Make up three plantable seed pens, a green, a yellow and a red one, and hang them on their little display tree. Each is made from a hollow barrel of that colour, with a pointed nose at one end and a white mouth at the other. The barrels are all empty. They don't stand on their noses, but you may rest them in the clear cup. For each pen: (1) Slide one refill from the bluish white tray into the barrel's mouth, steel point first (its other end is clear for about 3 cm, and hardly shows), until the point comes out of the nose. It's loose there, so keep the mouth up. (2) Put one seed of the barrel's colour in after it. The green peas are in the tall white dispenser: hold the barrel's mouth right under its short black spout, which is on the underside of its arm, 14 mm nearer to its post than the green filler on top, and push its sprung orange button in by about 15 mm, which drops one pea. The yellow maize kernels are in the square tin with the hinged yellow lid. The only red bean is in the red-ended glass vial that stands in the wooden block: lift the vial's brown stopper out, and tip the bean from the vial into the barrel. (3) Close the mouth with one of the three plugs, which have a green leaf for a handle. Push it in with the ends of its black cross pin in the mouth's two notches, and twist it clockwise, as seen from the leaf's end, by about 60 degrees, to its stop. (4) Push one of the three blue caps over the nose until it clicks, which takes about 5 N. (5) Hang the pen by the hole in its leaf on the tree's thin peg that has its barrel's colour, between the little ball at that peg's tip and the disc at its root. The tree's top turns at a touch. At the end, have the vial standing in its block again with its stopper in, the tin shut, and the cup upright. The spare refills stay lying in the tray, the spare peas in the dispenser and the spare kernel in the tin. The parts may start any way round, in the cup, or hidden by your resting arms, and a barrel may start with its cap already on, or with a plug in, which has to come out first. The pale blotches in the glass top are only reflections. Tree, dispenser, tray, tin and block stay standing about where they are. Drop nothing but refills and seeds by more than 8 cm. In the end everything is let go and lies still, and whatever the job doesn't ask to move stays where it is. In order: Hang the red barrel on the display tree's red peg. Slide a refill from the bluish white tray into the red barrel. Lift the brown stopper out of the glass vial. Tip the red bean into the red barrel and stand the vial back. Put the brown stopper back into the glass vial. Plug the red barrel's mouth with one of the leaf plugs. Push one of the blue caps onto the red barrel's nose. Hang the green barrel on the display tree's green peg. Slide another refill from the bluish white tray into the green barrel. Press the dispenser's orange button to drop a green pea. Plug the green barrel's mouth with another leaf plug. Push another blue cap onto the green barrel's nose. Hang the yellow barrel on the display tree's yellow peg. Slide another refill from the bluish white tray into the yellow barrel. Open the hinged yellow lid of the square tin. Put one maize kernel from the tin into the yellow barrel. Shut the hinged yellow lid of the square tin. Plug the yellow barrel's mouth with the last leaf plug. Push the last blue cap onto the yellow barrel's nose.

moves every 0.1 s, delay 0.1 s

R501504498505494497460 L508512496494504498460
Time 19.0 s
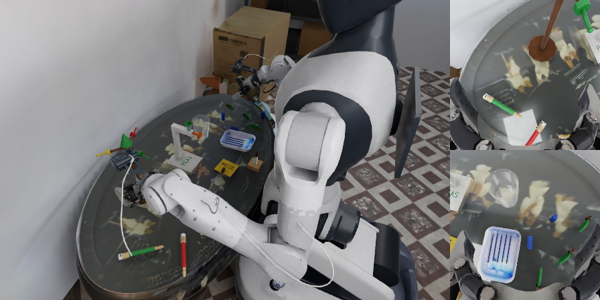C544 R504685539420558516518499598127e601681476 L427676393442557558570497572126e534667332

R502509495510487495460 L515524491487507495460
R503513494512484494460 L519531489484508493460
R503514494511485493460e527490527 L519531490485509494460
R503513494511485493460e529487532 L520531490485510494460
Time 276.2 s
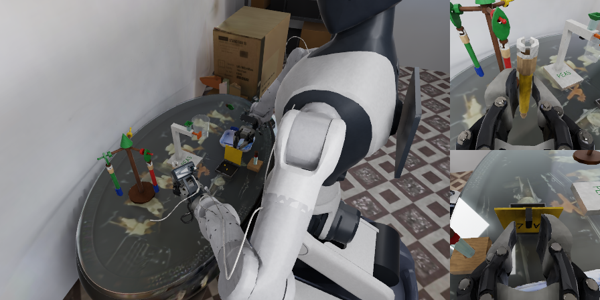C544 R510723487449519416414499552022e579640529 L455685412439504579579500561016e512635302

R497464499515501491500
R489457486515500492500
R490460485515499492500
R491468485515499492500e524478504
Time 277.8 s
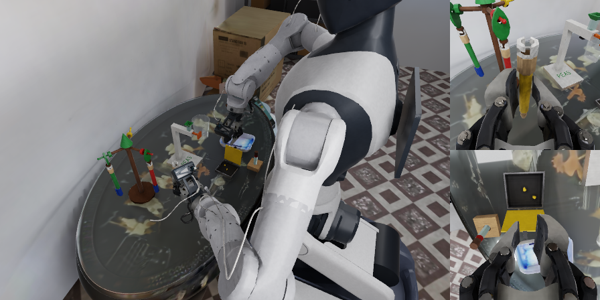C544 R501711474485596478415499552017e565612531 L455685412439504579579500561016e512635302

R494531489514499491500
R496525493510500493500
R498521496506500496500e484516485
R499519499504500498500e492516491
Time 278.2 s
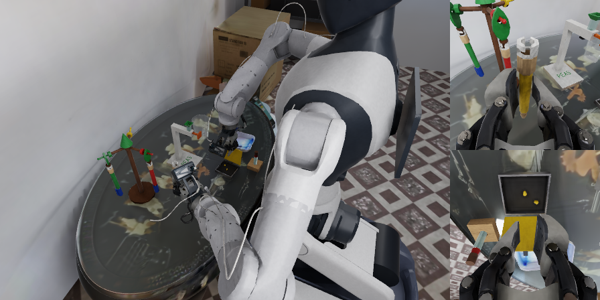C544 R499721470496600494414499551017e549617520 L455685412439504579579500561016e512635302

R501517498502501498500
R500513498502501498500
R500510499
R500509500
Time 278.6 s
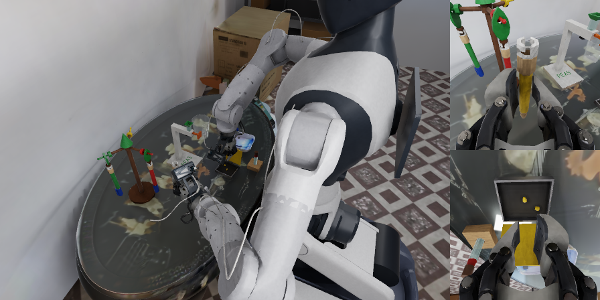C544 R498727469498600498414499551017e546621517 L455685412439504579579500561016e512635302

R501508501502500499500
R501508500
R501508499
R500508501501500499500
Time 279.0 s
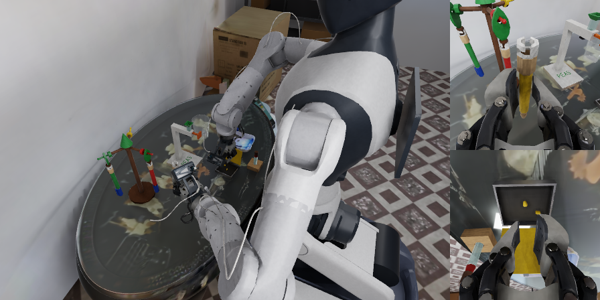C544 R498730469499600500414499551017e544623515 L455685412439504579579500561016e512635302

R500504501
R501502501
R502501501
hold
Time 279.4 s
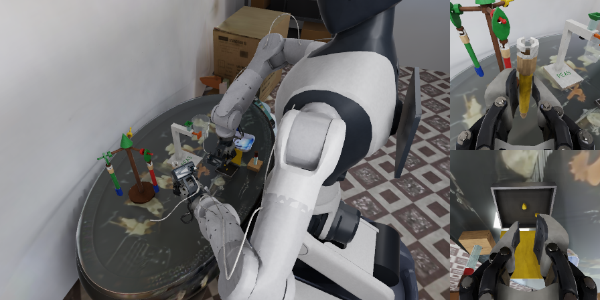C544 R498732469499600500414499551017e544624514 L455685412439504579579500561016e512635302

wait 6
R502508500
R503515501
R504517501
R502511501
R500509500
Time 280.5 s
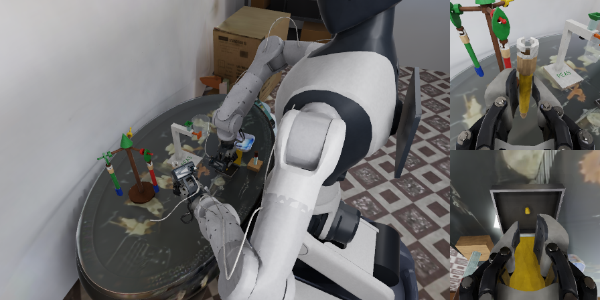C544 R500736469500600500414500551017e544626513 L455685412439504579579500561016e512635302

R499508500
R500508500
R499508500
R499508500
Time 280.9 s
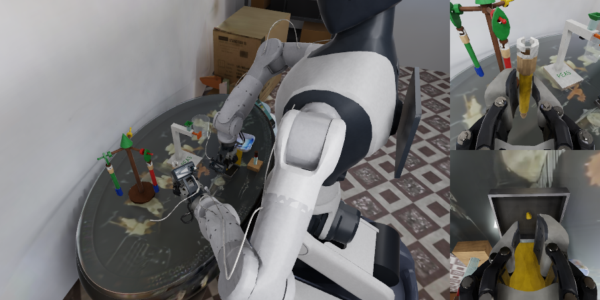C544 R500740469500600500414500551017e544628513 L455685412439504579579500561016e512635302

R499508500
R499505500
R499502500
hold
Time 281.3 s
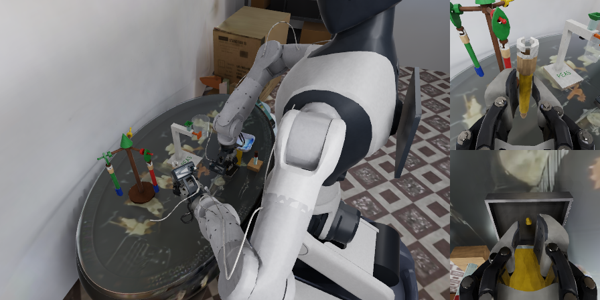C544 R500742469500600500414500551017e544630512 L455685412439504579579500561016e512635302

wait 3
R500501500
R500502500
R500502500
R500502500
R500502500
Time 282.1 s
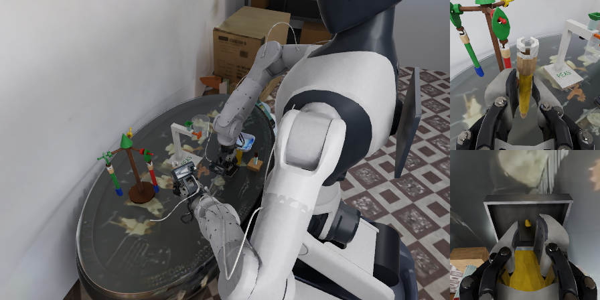C544 R500743469500600500414500551017e543630511 L455685412439504579579500561016e512635302

R500503500
R500503500
R500500500
hold
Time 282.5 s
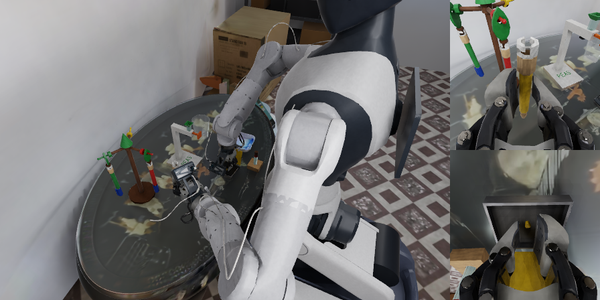C544 R499743469500600500414500551017e543630511 L455685412439504579579500561016e512635302

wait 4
R500500500500501500483
R500500500500501500483
R500500500500500500493
hold
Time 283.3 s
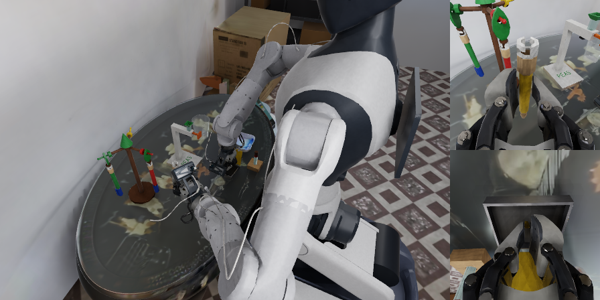C544 R500743469500600500414500551005e543630511 L455685412439504579579500561016e512635302

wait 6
R499485500 L510506508500505499490
R499470499 L521511517500510499490
R496460498 L526515520500512499490
R497474498 L516510512500508499490
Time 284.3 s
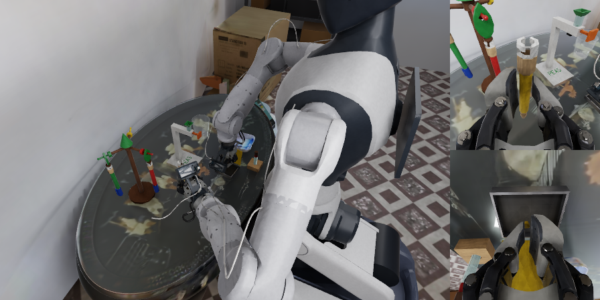C544 R500736469501600501414500551005e544627513 L460687416447504585585499553016e512636303

R499475500499499501496 L515511512500508499490
R503469501498497500496 L522513518500511500490
R501463502498496501496e514486516 L526515520500512499490
R502465501496493502496e517488517 L526515520501512499490
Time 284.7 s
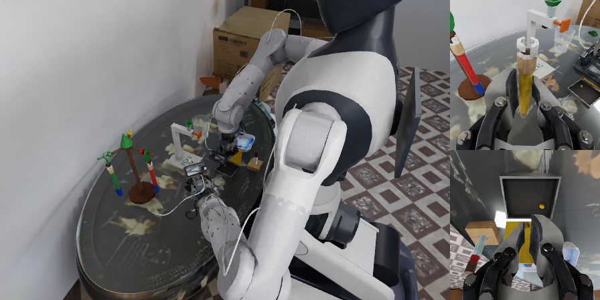C544 R500725469501600499413501549005e546620517 L469692423460504592592499540016e512640306

R505467498494490502496 L526515521501513499490
R505468499494489502496 L525515520500513499490
R502468493494489503496 L525514520500512500490
R498467486494489503496 L526515521500513500490e502517515
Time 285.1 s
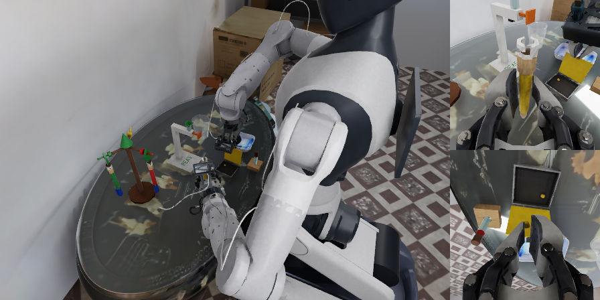C544 R503712469500600492407503536005e552615523 L479698431478504597597497523016e511645311

R497468483495489502496 L526515521500513499490
R494471479495490502496e500496500 L522514520500511499490
R492473475495491503496e497499498 L524514520500512499490
R492473471494491502496 L526514521501513499490
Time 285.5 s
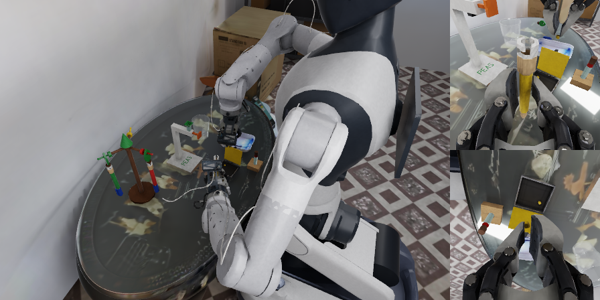C544 R501701462499599485402502522005e553611524 L490704439496504600600496504016e510651317

R496483482497494501496 L514509512500507500490
R492485484498496502496 L504504505
R491486481498495502496
R490484478497494502496
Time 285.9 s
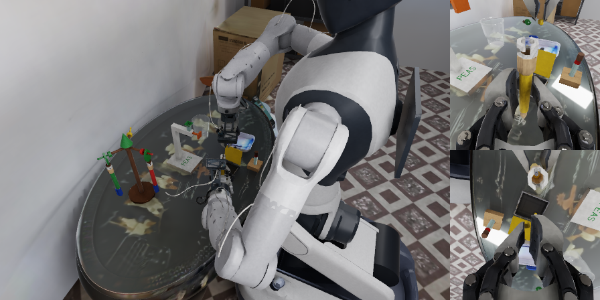C544 R499694454499598480401501513005e550610522 L495706443504504600600496496016e509654321

R492487482498496501496
R494490487498497501496
R495495489499498501496e495505496
R495500491499498501496e496508496
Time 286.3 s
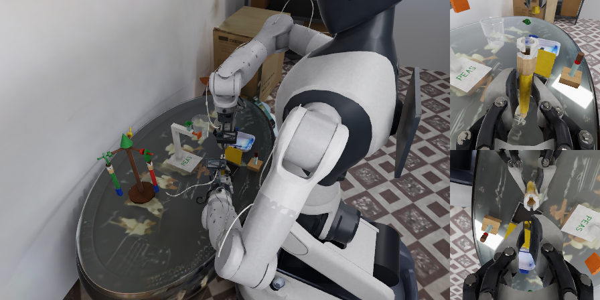C544 R497690447499597477400500507005e547609519 L495707443504504600600496496016e509654322

R497502490
R497502492499499500496
R497502492499499500496
R497502493499498501496
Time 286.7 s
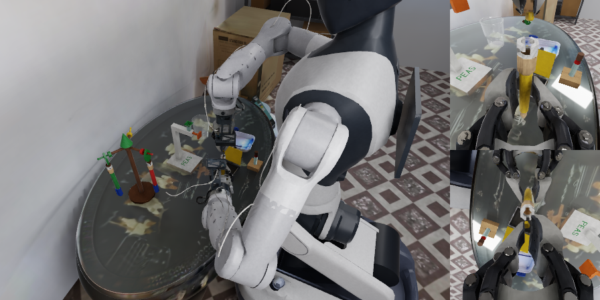C544 R496691444499597476400500505005e545610517 L495707443504504600600496496016e509654322

R497502493
R498501495
R499500497
hold
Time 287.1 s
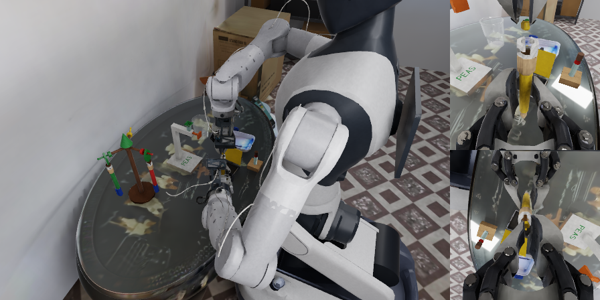C544 R495691442499597475400499503005e544611516 L495707443504504600600496496016e509654322

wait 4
R501502501
R502504502
R503505503
R504505503
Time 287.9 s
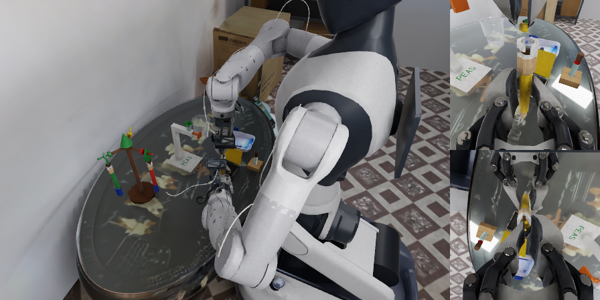C544 R495692442498597475400499503005e544612516 L495707443504504600600496496016e509654322

R503504502
R502502502
R501501501
hold
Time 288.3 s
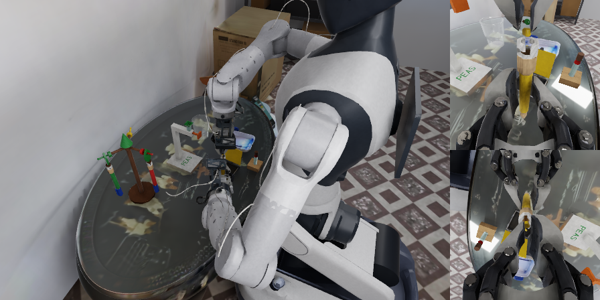C544 R495693443498597475400499503005e544612517 L495707443504504600600496496016e509654322

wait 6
R501501501
R501502501
R501502501
R502502501
R501502501
hold
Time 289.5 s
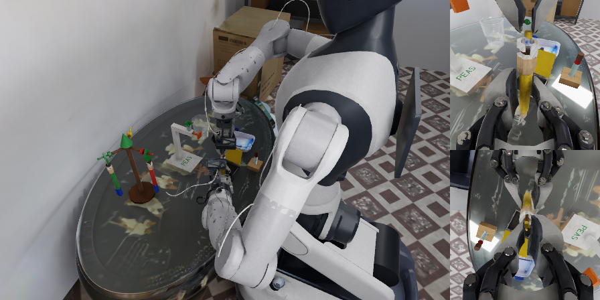C544 R496694443498597475400499503005e545613517 L495707443504504600600496496016e509654322

R500500500499500500514
R500500500499500500512
R500500500500500500509
hold
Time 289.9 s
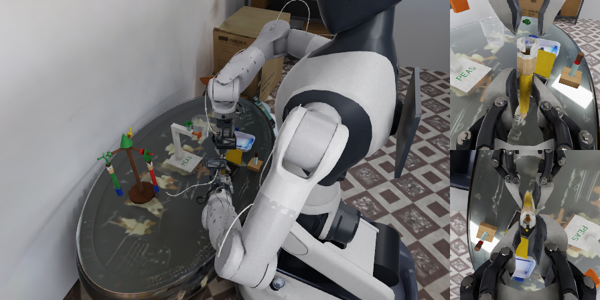C544 R496694443498597474400499503015e545613517 L495707443504504600600496496016e509654322

hold
hold
hold
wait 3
R501489503499500500515 L493495487
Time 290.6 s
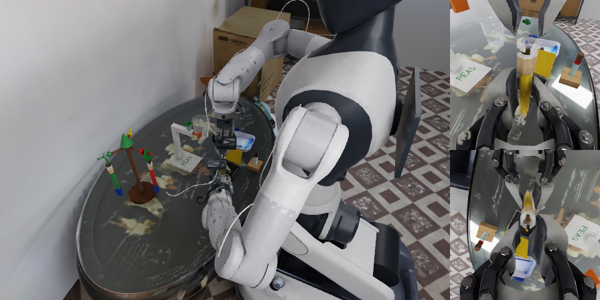C544 R496694443499597475400499503015e545612517 L495707443504504600600496496016e509653321

R502477506497501501515 L486491474
R500471509497502502510 L481490467
R502483513494503503500 L482490468
R504495517491504505500 L483489468
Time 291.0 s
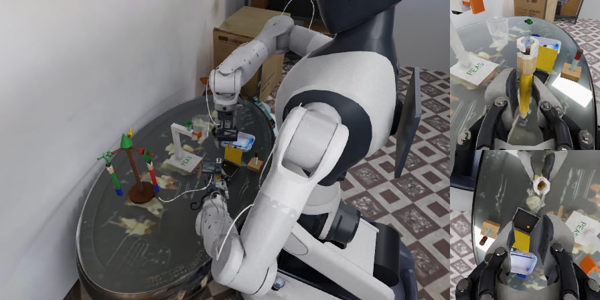C544 R497686445497596470400498505030e550610521 L490703434505504600600496495016e508648316

R507502520489505504500 L482489468
R509504517489505503500 L482489468
R509505518489506504500e540521519 L482489468
R509505518489505504500e541520516 L483490468
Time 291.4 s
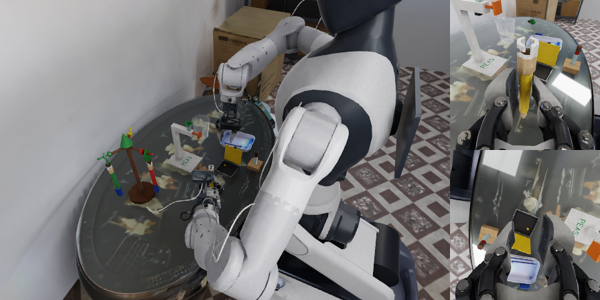C544 R498687453488590458401493512030e563614530 L484699421505504600600496495016e507640309

R509507517488505503500 L483490468
R508508518488506503500 L482490467
R509510518489506503500 L481490467e503485489
R510513522487506504500 L488495480e504493493
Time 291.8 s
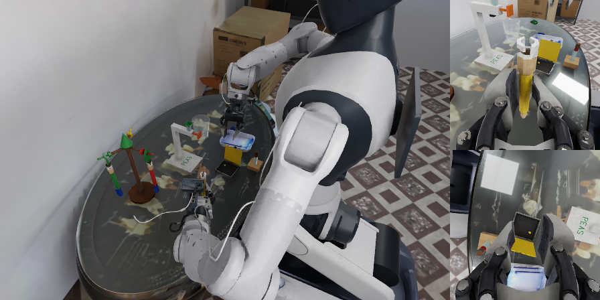C544 R501689460480581445403490521030e579621535 L478695409505504600600496495016e506633305

R511517525484507505500 L494499493
R512523530483508504500 L500499499
R513525530483508503500
R509518520490506501500
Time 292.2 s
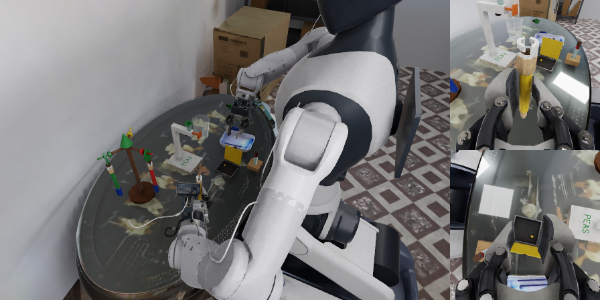C544 R505696470468562428406489533030e593626536 L476694405505504600600496496016e507632303

R508519519491505501500
R508520521487505504500
R508522523491505501500
R509524520491505501500
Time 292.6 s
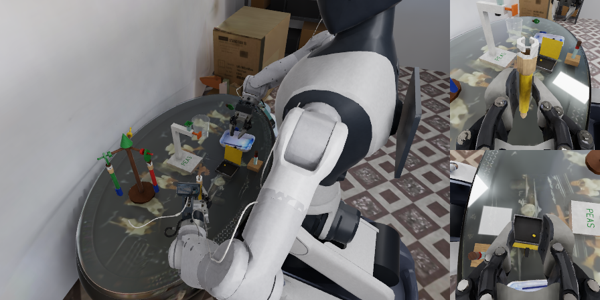C544 R507702476462551423408490539030e598629535 L476694405505504600600496496016e507632303

R508524520487505503500
R510528520490505501500
R509527518492504500500
R507523516491503502500
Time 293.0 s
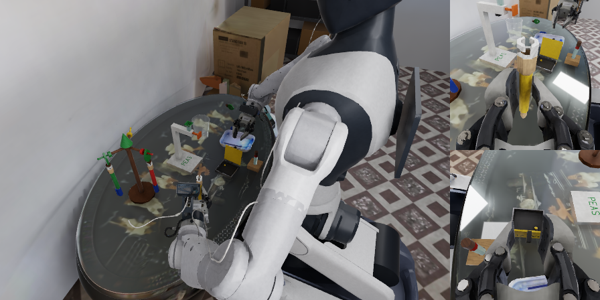C544 R509709483455536418411493546030e597634534 L476694405504504600600496496016e507631303

R507524516492503501500
R507521513494503500500
R505513508496502500500
R503512504497501500500
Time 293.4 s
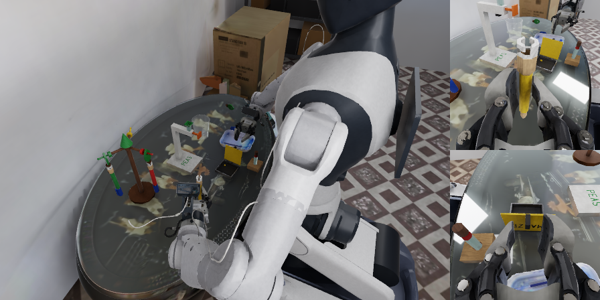C544 R511716488451526417413496549030e593640531 L476694405504504600600496496016e507631303

R500512502497501501500
R501512502497501500500
R502511502497501500500
R501510502497501500500
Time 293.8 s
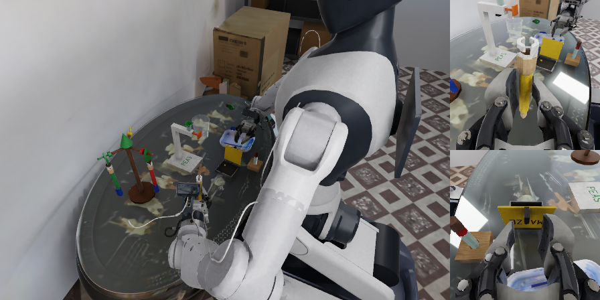C544 R511720489450521416414497551030e590644529 L476694405504504600600496496016e507631303

R501510501498501500500
R501509501498501500500
R502507501
R502505501
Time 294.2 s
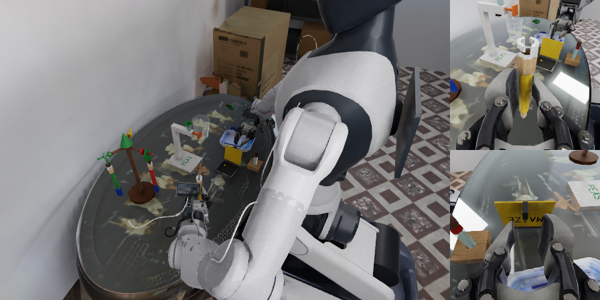C544 R511723489448518416415498552030e587647527 L476694405504504600600496496016e507631303

R501503501
R501501500
R502501500
R502501500
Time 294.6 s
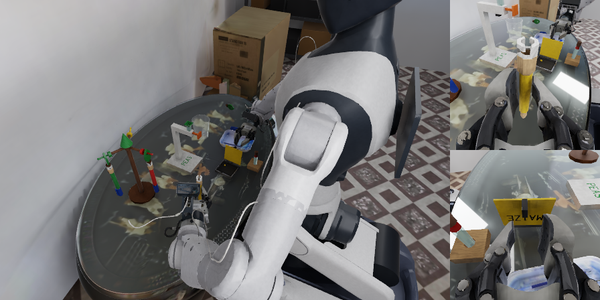C544 R511723490448518416415499552030e587648527 L476694405504504600600496496016e507631303

R502501500
R502501500
R502501500
R502501500
R502501500
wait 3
R498501496
R495502493
R494501491
R494500492
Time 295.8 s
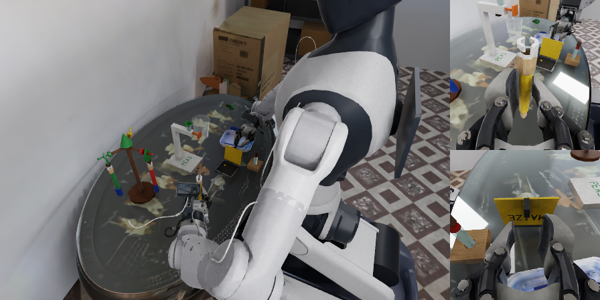C544 R511724488449519416415499552030e586648527 L476694405504504600600496496016e507631303

R494499493
R494499493
R494500492
R495500494
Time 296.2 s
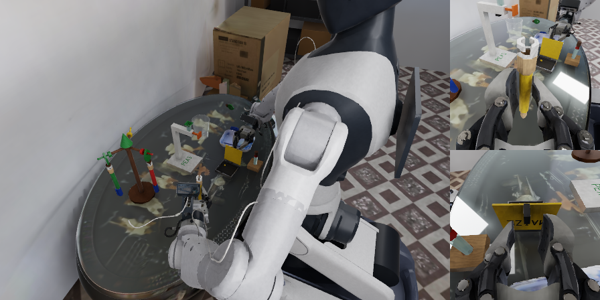C544 R509725486449519416415499552030e586649526 L476694405504504600600496496016e507631303

R497499497499500501470
R498498499499500501470
R498499500499500500482
R498500500500500500494
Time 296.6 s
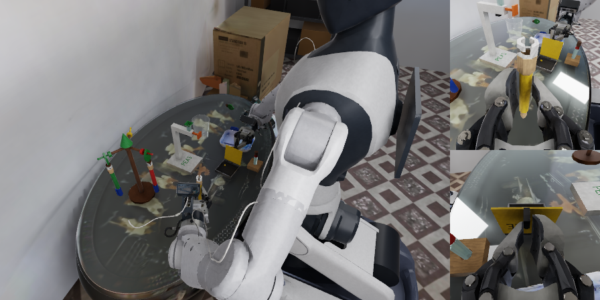C544 R508725484449518416415499552007e585649526 L476694405504504600600496496016e507631303

R498500500500500500494
R499499500500500500494
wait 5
R496498496507500496494
R494497492514500492494
